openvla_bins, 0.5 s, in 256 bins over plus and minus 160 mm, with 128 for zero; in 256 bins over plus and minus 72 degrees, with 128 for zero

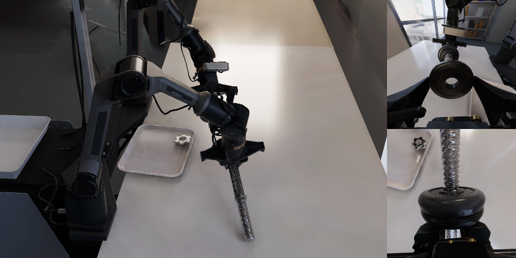R 102 92 1259, 4 50 86, 99 -15 5, 22. L 61 -57 1377, 13 82 -56, -99 5 -15, 94. Camera 841, 0 -85 -53

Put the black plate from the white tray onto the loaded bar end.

128 128 128 128 128 128 0 132 135 111 128 129 128 191
